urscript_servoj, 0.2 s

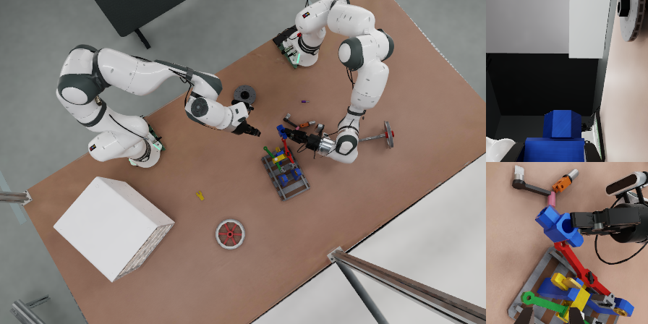R joints -1 -26 66 -143 52 162 -97, 283 -27 294, 32 48 -82, 76 38 53, 27. L joints -6 51 -19 -99 -50 81 -124, 331 130 146, -83 -56 -1, 1 2 -100, 44. Camera 547 -258 1466, -16 9 -98, 56 83 -1
servoj([-0.0147, -0.4583, 1.1469, -2.4974, 0.9127, 2.8280, -1.6979]) # right
rq_move(179) # right
servoj([-0.1044, 0.8835, -0.3288, -1.7262, -0.8714, 1.4154, -2.1678]) # left
rq_move(130) # left

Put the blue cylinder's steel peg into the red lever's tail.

servoj([-0.1042, 0.9283, -0.3309, -1.6940, -0.8712, 1.4028, -2.1548]) # left
rq_move(244) # left
